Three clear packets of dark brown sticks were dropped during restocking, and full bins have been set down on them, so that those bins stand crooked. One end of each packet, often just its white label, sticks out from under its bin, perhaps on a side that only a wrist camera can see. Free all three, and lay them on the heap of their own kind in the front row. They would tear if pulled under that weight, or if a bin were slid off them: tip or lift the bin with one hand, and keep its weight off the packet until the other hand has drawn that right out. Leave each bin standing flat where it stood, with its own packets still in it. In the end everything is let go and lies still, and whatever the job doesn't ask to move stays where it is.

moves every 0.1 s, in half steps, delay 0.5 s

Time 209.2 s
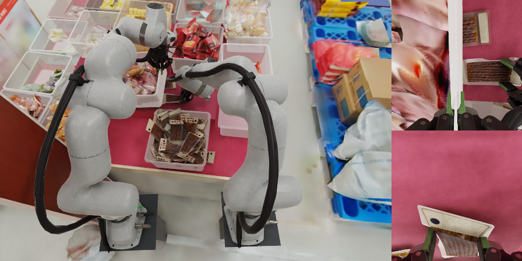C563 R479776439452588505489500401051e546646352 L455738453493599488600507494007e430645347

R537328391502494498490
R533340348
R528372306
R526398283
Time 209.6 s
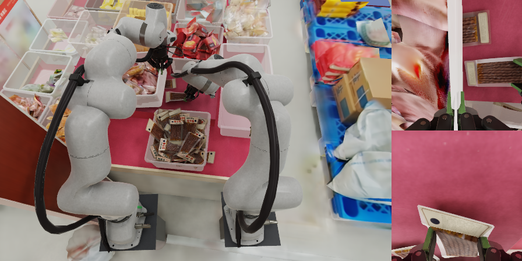C563 R486769440451587504491499400051e549641348 L455738453493599488600507494007e430645347

R529430272500500496490
R533452268
R537480270502500494490
R537500274504500494490
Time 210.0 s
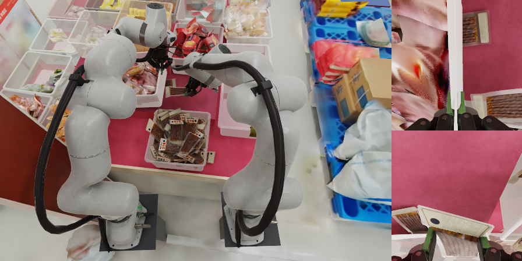C563 R487749429450587504493500400051e550629332 L455738453493599488600507493007e430645347

R536518280506500495490
R537530290508502495490
R537540322511502493490
R534546350513502493490
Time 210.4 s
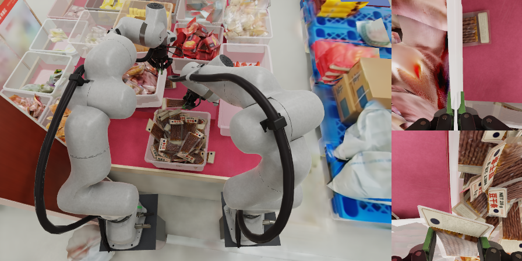C563 R486742400450586502491497400051e548618308 L455738453493599488600507493007e430645347

R531548398513500493490
R526550434510500495490
R519554467510498495490
R511558487508498497490
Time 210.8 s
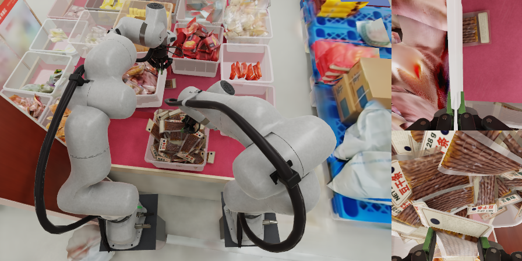C563 R485747370449586500490495401051e548615288 L455738453492599488600507493007e430645347

R504566498506498497490
R498570504504498496490
R497550508
R499532510
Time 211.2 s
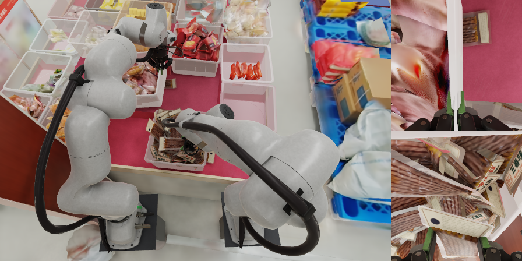C563 R485754356451587503489497401051e548616282 L455738453492599488600507493007e430645347

R503518506504496496520
R506510502504496498520
R506508502504496498520
R510508503504496498513
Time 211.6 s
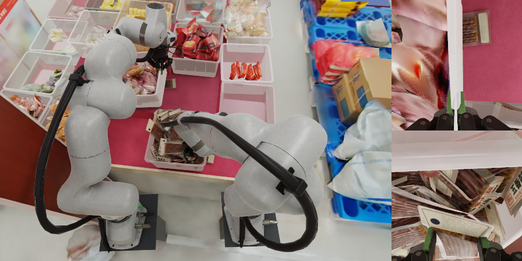C563 R485762355451587504489498401051e546616290 L455738453492599488600507493007e430645347

R512504505
R509498507
R507496507
R507496507
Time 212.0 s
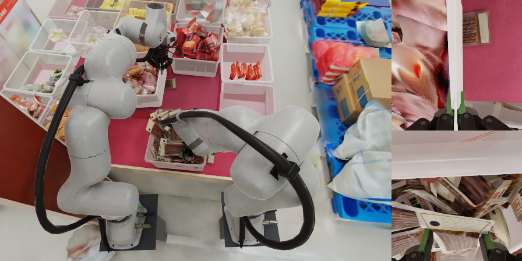C563 R484764356451587504489498401069e544616295 L455738453492599488600507493007e430645347

R507496507
R506496504
R504496502
R502496500
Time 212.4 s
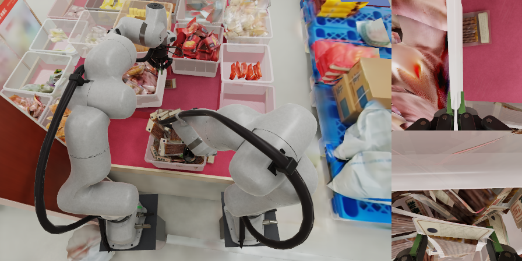C563 R484765355452587504491499400072e544616296 L455738453492599488600507493007e430645347

R500496498
R498496498
R498496498
R500496496
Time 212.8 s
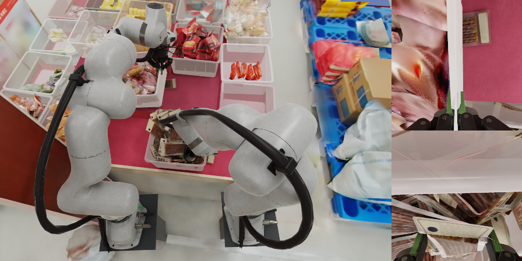C563 R485765356452588505490500400072e544616296 L455738453492599488600507493007e430645347

R500498496
R500500494
R501500492
R501502492
R499500494
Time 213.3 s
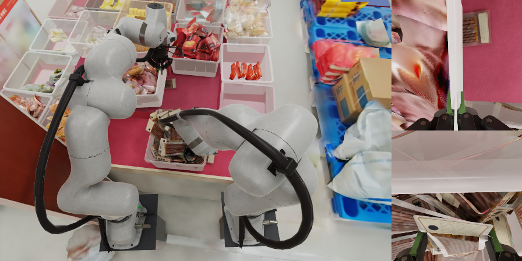C563 R485764357452587505490500401072e544616296 L455738453492599488600507493007e430645347

R499500494
R496500496
R496500496
R496500498
hold
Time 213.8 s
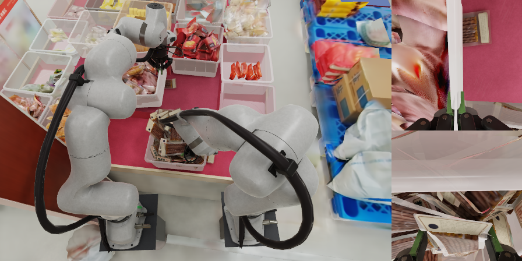C563 R485764357452588505490501400072e544616295 L455738453492599488600507493007e430645347

hold
hold
R504468500
R508434503
R501404540502502500510
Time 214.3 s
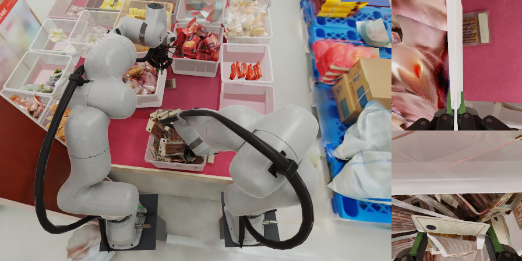C563 R485764356452587505491500400072e544616294 L455738453492599488600507493007e430645347

R494386576504502502510
R476402620504504504507
R461428653501504506500
R449456678500504506500
R440480694495504508500
R437500703493504507500
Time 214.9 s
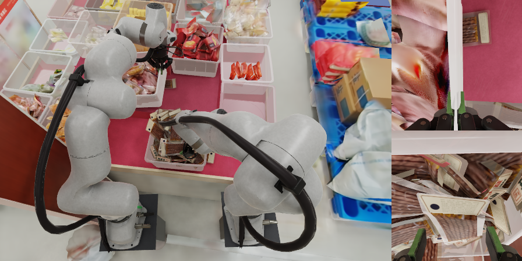C563 R484754359451587504491500400082e546616288 L455738453492599488600507493007e430645347

R436514711493504509500
R442530716493506509500
R448540720495506510500
R457558723497506510500
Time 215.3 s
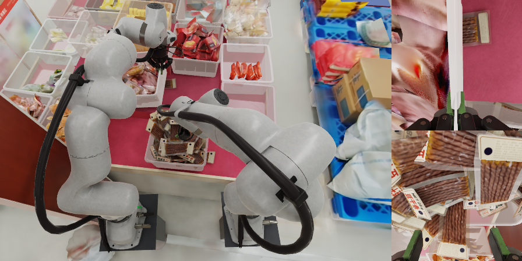C563 R478741379450586509489504401081e547616290 L455738453492599488600507493007e430645347

R463570724499506510500
R472584720499506510500
R476592719499506510500
R480598693499506510500
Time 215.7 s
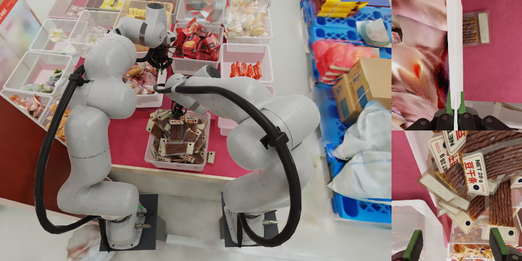C563 R469740404447584508487502401081e545620313 L455738453492599488600507493007e430645347

R482602669497504508500
R483606637
R484606617
R486604599
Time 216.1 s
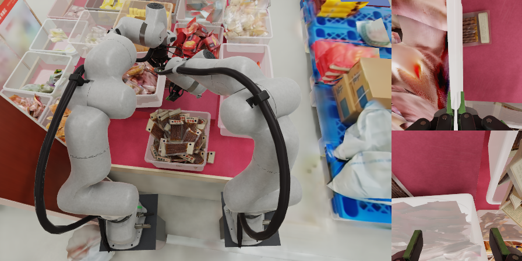C563 R465746431443582510485502401081e543631335 L455738453492599488600507493007e430645347

R489604587
R495582566
R502562550
R507544537
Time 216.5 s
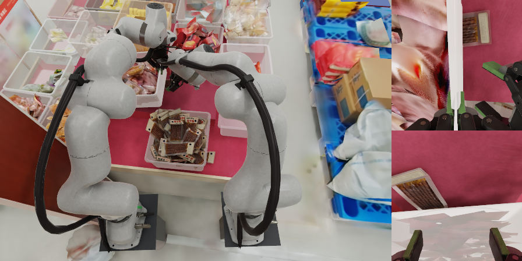C563 R462756450440580510483500401081e542645350 L455738453492599488600507493007e430645347

R512532527
R514528523
R516530519
R515530515
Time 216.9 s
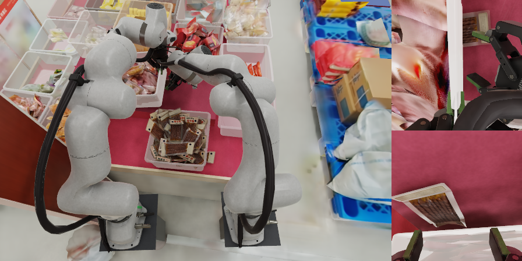C563 R459766457440579510483500401081e539655357 L455738453492599488600507493007e430645347

R509524511
R503514506
hold
R498496500
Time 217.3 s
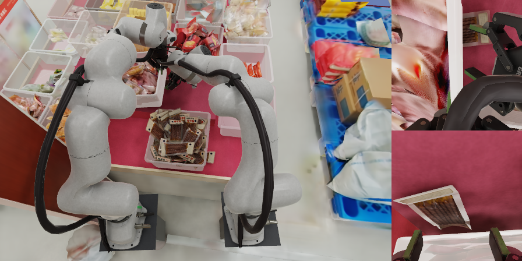C563 R460767459440579510483500401081e539658359 L455738453492599488600507493007e430645347

R498492498
R500494496
R502496496
R504496496
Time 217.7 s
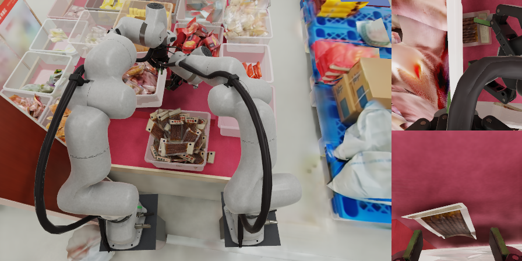C563 R461770461441580510483500401081e538661360 L455738453492599488600507493007e430645347

R504496496
R502496496
R502496496
R502496496
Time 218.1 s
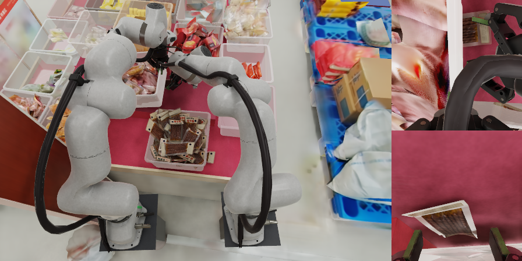C563 R460770461441580510483500401081e538661360 L455738453492599488600507494007e430645347

R502508504
R499518512
R493530515
R482540521
R474544520
R472544520
R478534518
R484524519
R490516519
R493512517
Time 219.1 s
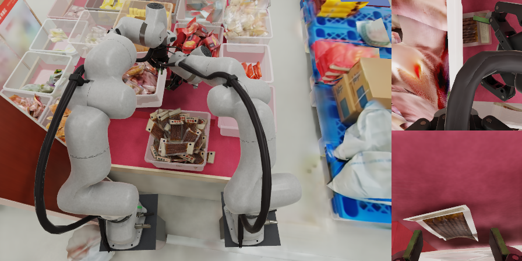C563 R460772461441580509483499401081e538663361 L455738453492599488600507494007e430645347

R493512515
R493512513
R493512511
R495510510
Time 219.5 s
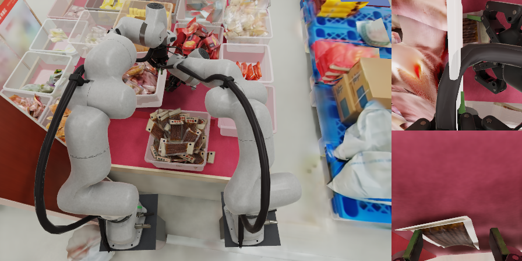C563 R458775462441580509484499401081e536666362 L455738453492599488600507494007e430645347

R498506506
R500502504
hold
hold
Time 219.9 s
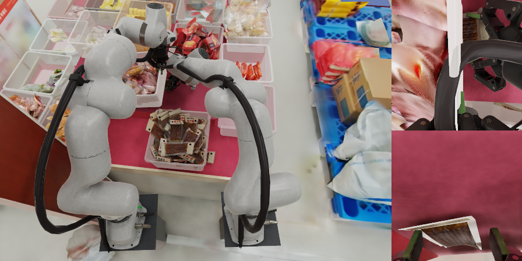C563 R458776463441580509483499401081e536667362 L455738453492599488600507494007e430645347

hold
hold
hold
hold
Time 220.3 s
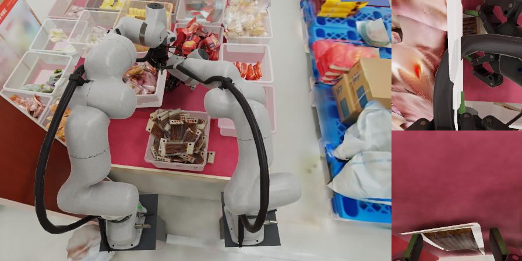C563 R457777464441580510483499401081e536669363 L455738453492599488600507494007e430645347

hold
R500498496
R500498496
R502498496500500500483
R502498496500500500484
R502500496500500500460
R502502494500500500460
R503504492500500500460
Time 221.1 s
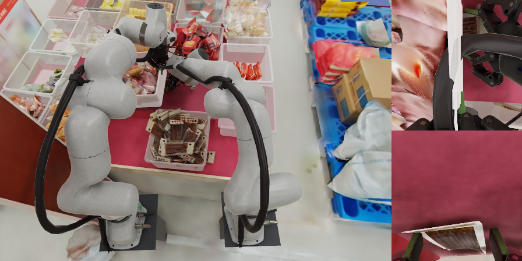C563 R457777464441580510483500401081e535669363 L455738453492599488600507494007e430645347

R503506492500500500460
R511496491498500498460
R519486490498500496460
R535478487497500492460
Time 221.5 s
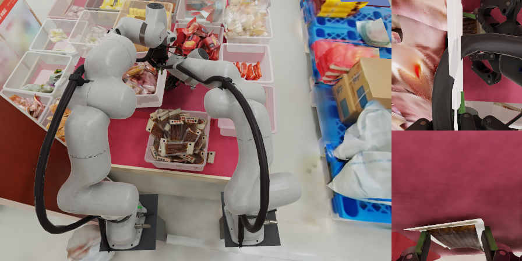C563 R457776465441580511483500402057e535668363 L455738453492599488600507494007e430645347

R549470486497500490490
R562464483497500488490
R568460480497498488490
R570458476495498490490
